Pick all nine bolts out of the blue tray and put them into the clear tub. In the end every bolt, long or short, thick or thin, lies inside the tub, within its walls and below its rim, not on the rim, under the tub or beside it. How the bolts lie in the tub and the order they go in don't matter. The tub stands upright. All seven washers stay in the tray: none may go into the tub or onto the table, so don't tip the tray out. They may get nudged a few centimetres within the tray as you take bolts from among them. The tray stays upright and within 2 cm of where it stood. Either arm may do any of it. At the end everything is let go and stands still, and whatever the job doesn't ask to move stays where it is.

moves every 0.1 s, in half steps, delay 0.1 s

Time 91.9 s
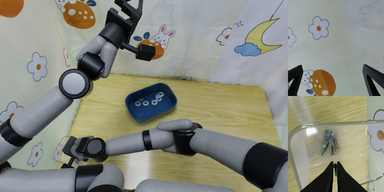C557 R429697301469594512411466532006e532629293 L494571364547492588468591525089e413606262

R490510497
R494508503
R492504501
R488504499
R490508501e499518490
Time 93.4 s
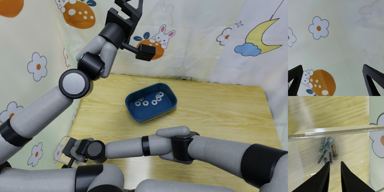C557 R427702301468594512412465531016e532635290 L494571364547492588468591525089e413606262

hold
R512472503
R524444501
R542442516500508496500
R553458527497516494500
R562482540497518492500
R565494547497518492500
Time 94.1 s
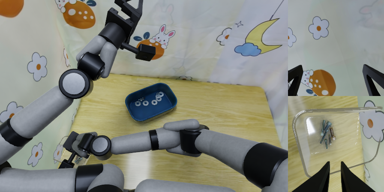C557 R433689304466593513414464536016e539632295 L494571364547492588468591525089e413606262

R563500550497518494500
R562500550497518494500
R562502550495518494500
R560500550495518494500
R561500548495518494500
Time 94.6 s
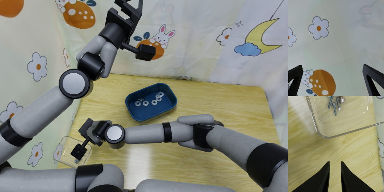C557 R446687317471594516419466548016e549631298 L494571364547492588468591525089e413606262

R561502548495518494500
R560500550495518494500
R559500548497518494500
R559498546497518494500
R559498546495518494500
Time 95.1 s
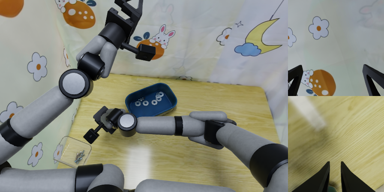C557 R459686329475595519426469560016e558629299 L494571364547492588468591525089e413606262

R560498550495518494500
R559498548495518494500
R559498546496518496500
R557496546496518496500
R559498546495518494500
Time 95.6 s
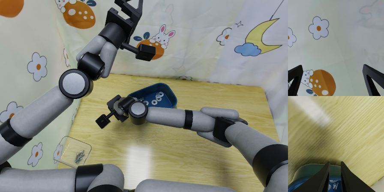C557 R472685342480596520435472571016e564627300 L494571364547492588468591525089e413606262

R557498546495518494500
R557496546496518496500
R561500548496518496500
R561500548495518494500
R561500548495518494500
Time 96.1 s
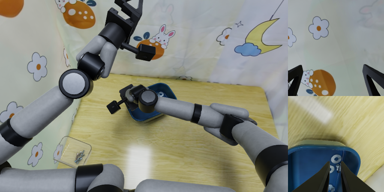C557 R485683354484597521445474580016e569625300 L494571364547492588468591525089e413606262

R557502546496518496500
R553504545496516496500
R535508525494510497500
R522518518496506496500
R516526514
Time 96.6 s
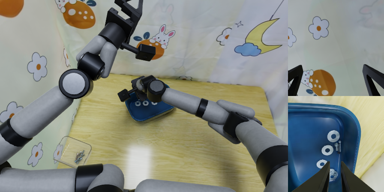C557 R496684365489597521455477586016e571624300 L494571364547492588468591525089e413606262

R514526517498504500500
R507522513
R501520508
R496518504
R496514502
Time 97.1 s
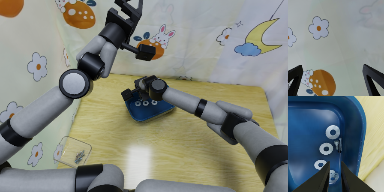C557 R499690368490598520457478588016e570626300 L494571364547492588468591525089e413606262

R498512502
R498510502
R498512502
R496512500
R498512502
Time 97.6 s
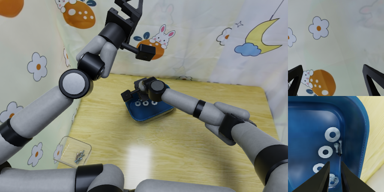C557 R498692369490598520457478587016e569627300 L494571364547492588468591525089e413606262

R498506502
hold
hold
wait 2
R496516500504494498500
R490530501506488497500
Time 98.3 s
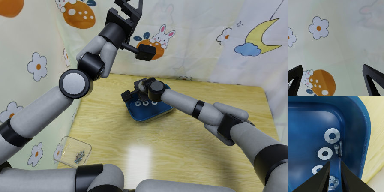C557 R498693369490598519457478588016e568627300 L494571364547492588468591525089e413606262

R490542499506484499500
R490544497506482499500
R496538500504490498500
R496534500
R492524499
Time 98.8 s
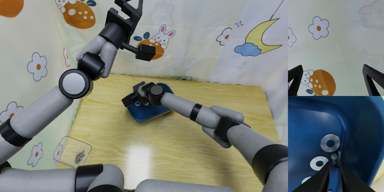C557 R497702371489596524448474581016e566630299 L494571364547492588468591525089e413606262

R492518499
R498510496490498497500
R501504492481500492500
R503502490477500490500
R499504490477500490500
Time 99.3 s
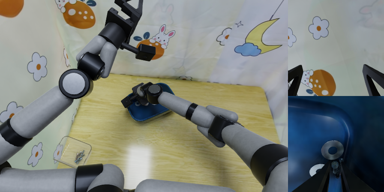C557 R496706371492598517446481582016e561630300 L494571364547492588468591525089e413606262

R501504492483500494500
R501504494494500497500
R503504494498500498484
R504504496498500498484
R504504496498500498493
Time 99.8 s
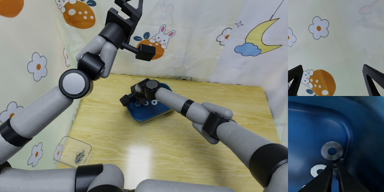C557 R496705370495599510445489583008e557628301 L494571364547492588468591525089e413606262

R504504496498502498493
R506504495498502498493
R507500493
R511496489
R513464489
R511432493
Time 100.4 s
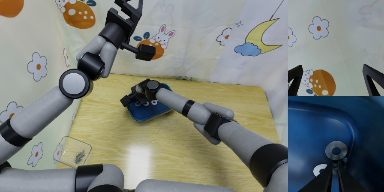C557 R496705369495599509446490583008e558628301 L494571364547492588468591525089e413606262

R504396502
R502384500
R502428498
R504474504
R506502499
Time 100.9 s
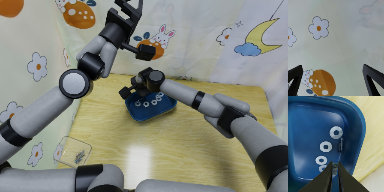C557 R497685367495599509445490583008e566620303 L494571364547492588468591525089e413606262

R504502500
hold
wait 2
R480500478500494502493
R460502460500488504493
R444502447502484504493
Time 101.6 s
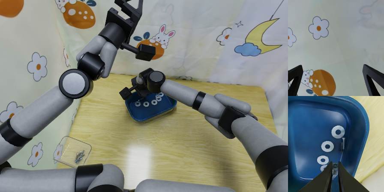C557 R498685367496599509445490583008e567620303 L494571364547492588468591525089e413606262

R442498450505486506493
R442496450505486506493
R443496454505486508493e488494501
R443498454507486505493e486492501
R443492456507486505493
